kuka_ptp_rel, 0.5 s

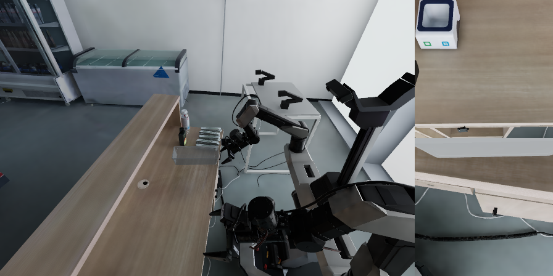R joints 0 150 -32 -82 6 -5, 416 -323 25, 72 10 -69, 12 -99 -1, 106. L joints -7 97 -39 -41 4 -1, 438 296 327, 91 -4 -42, -5 -100 0, 106. Camera 422 538 864, 8 -78 -62, -99 -11 0

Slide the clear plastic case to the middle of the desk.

R: PTP_REL {A1 0.20, A2 2.77, A3 -2.43, A4 -3.43, A5 0.09, A6 0.27}
